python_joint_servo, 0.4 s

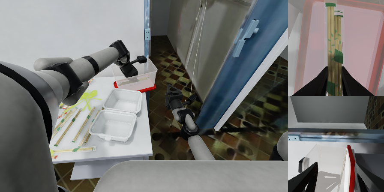R joints 22 11 -16 -115 87 -1 -3, 565 -65 42, 97 23 6, 6 2 -100, 52. L joints -55 20 -46 -62 7 45 -53, 648 120 45, 20 -30 -93, -87 -49 -2, 19. Torso joints 689. Base. Camera 64 58 510, 70 1 -72, 1 -100 -1
right.servo_j([0.392, 0.183, -0.281, -2.012, 1.515, -0.015, -0.047])
right.gripper.move(0.052)
left.servo_j([-0.952, 0.343, -0.807, -1.088, 0.119, 0.789, -0.932])
left.gripper.move(0.019)
torso.move(0.689)
base.move(0.000, 0.000, 0.000)

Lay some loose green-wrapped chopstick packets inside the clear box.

left.servo_j([-0.952, 0.340, -0.805, -1.081, 0.116, 0.789, -0.932])
left.gripper.move(0.036)
